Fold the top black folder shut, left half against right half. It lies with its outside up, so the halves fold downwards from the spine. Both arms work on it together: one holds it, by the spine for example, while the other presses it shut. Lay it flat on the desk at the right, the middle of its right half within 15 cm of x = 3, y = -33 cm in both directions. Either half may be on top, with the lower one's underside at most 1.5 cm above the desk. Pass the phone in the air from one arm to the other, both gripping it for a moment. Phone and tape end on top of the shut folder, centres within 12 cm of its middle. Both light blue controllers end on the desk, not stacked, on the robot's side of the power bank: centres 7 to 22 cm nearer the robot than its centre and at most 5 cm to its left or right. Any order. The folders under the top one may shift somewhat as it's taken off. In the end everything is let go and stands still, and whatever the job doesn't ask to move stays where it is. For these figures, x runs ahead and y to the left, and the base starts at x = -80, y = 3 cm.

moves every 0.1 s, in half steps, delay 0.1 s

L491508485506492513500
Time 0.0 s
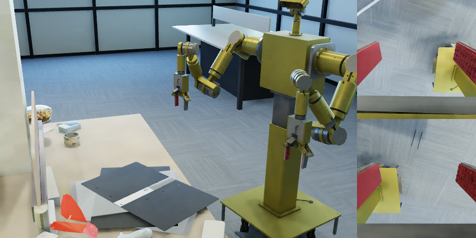C520 R505694819500600499445500584085e536665853 L622694642499600500445499583084e667666656 E500537

R504502501 L482514469511486527500
R504502501 L482522457517478537500
L481526452519472544500
L489528457522470547500
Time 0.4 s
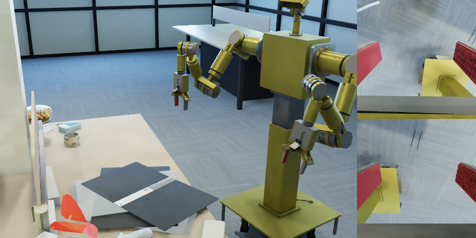C520 R505694820500600500445500584085e536665853 L617697635476597509438478575084e674670657 E500537

L493528462522470547500
L498526470522470547500
L501524477522470547500
L501524479523470546500
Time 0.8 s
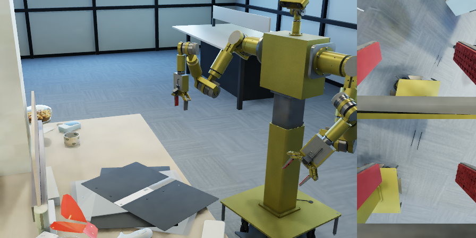C520 R505694819500600499445500584085e536665853 L614702627441579514438444555084e686680668 E500537

L501524479523470546500e504528586
L499524476522470547500e493520581
L495522475523470549500
L494524472524470547500
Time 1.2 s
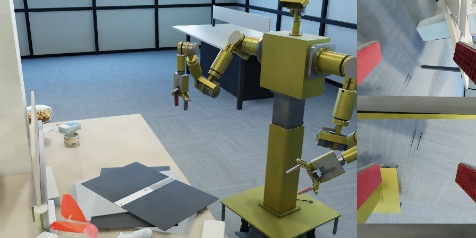C520 R505694819500600499445500583085e536665853 L613705622414550509455417532084e688686684 E500537

L495524468523470546500
L493524467523470546500
L493526467523470546500
L496522473518476538500
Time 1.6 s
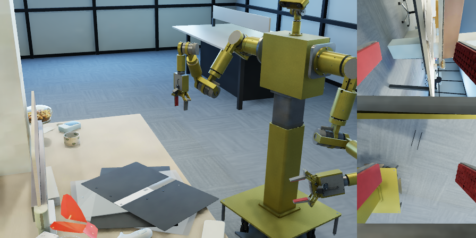C520 R505694819500600499445500583085e536665853 L611709614402516494483402509084e686687693 E500537

L497518479515482531500
L499510490506490516500
L501504498
hold
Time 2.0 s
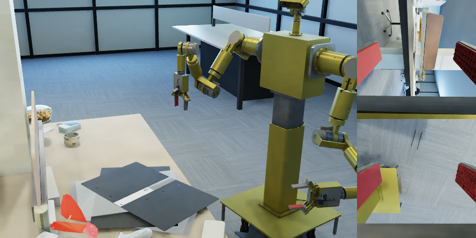C520 R505694819500600499445500583085e536665853 L610713611401499484501400499084e685687694 E500537

hold
L503502502
hold
hold
B505499497
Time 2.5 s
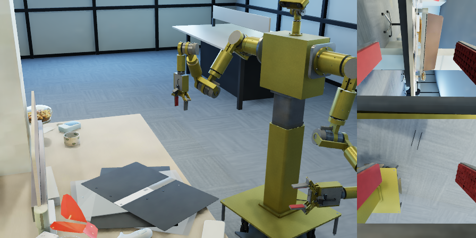C520 R505694819500600499445500583085e536665853 L610712611401499484501400500084e685687694 E500537

B510499493
B515498490
B518497488
B519497487
B519497486
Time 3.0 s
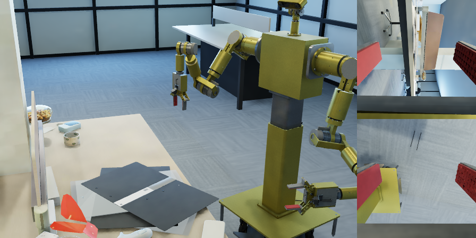C520 R503694820500600499446500584085e534665854 L604712610401499485501400500084e681687692 E500537

B519497486
B519497486
B519497486
B519497486
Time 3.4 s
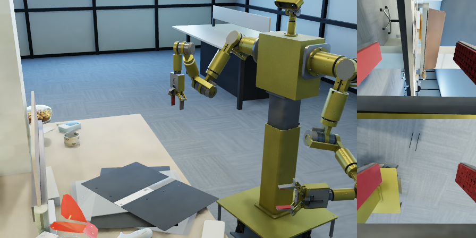C520 R499694822500600499449500586085e532665855 L595712609401499488501400500084e674687689 E500537

B519497486
B519497486
B519497486
B519497486
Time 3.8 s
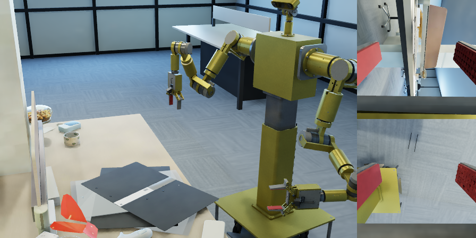C520 R496694824500600499451500587085e529665856 L586712609400499490501400500084e667687687 E500537

B519497486
B519497486
B519497486
B519496486
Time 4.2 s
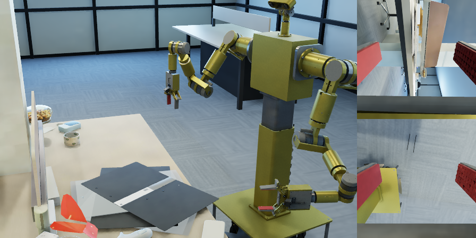C520 R493694826500600499453500588085e526665857 L577712608400499493501400500084e660687684 E500537

B519496486
B519496485
B519497485
B519497485
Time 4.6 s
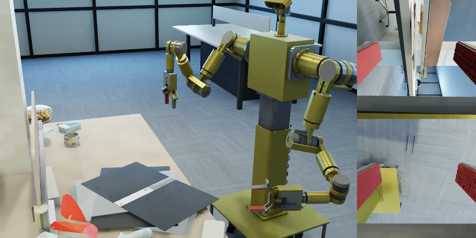C520 R489694828500600499456500590085e524665858 L568712608400499496501400500084e653687682 E500537

B519497486
B519497486
B514498490
B509498493
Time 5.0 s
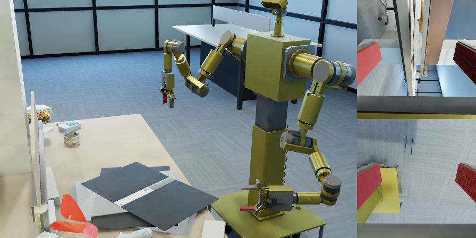C520 R486694831500600499458500591085e522665860 L559712609400499498501400500084e646687680 E500537

hold
hold
hold
hold
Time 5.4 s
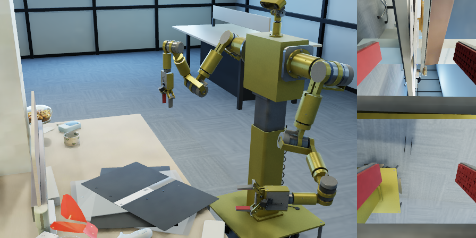C520 R485694832500600499459500591085e521665860 L556712609400499499501400500084e643686680 E500537

hold
L478506499
L456512500
L436512502503500499488
L425510502503500499488
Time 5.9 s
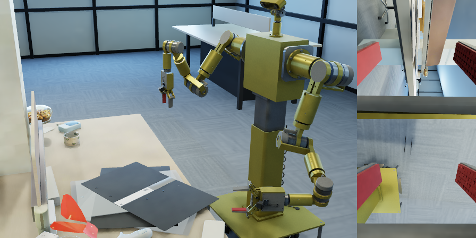C520 R485694832500600499459500591085e521665860 L550714609400500499500400500083e641686679 E500537

L427502502500502500466
L432500500499502502476
L447498501499500502472
L460498502502500501489
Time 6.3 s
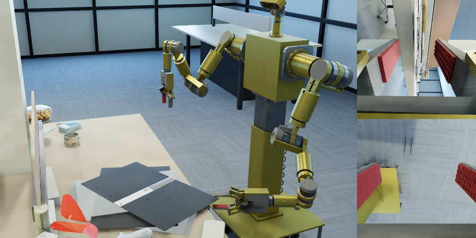C520 R485694832500600499459500591085e521665860 L535716609400500500500400499043e634684677 E500537

L478498501502500501494
L494498499
hold
hold
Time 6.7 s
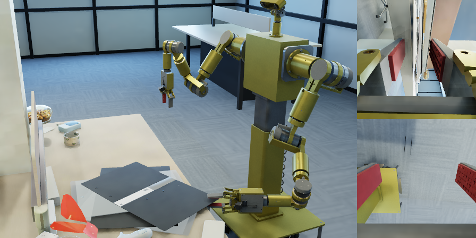C520 R485694832500600499459500591085e521665861 L531715609400499500501400499032e632683676 E500537

hold
L500500500500500500468
L500500500498500499468
L500500500500500500478
hold
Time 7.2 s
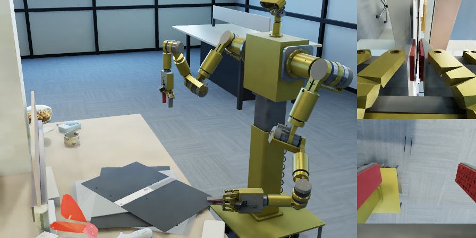C520 R485694832500600499459500591085e521665861 L531715609400499500501400500003e632683676 E500537

hold
hold
hold
R498500495496502500500 L500486500
R498502490492506499500 L499472502
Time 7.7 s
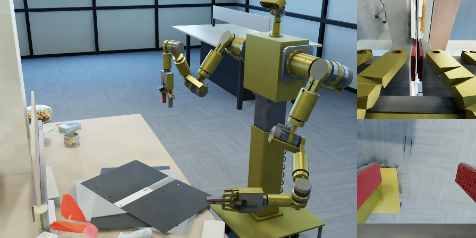C520 R485694832500600499459501591085e521665861 L531714609400499500501400499002e632682677 E500537

R495502482484510497500 L492442508
R493502477477514498500e507508525 L486418511
R492504474473516497500e509512528 L479404519497500501499
R488504477473516497500 L474398524
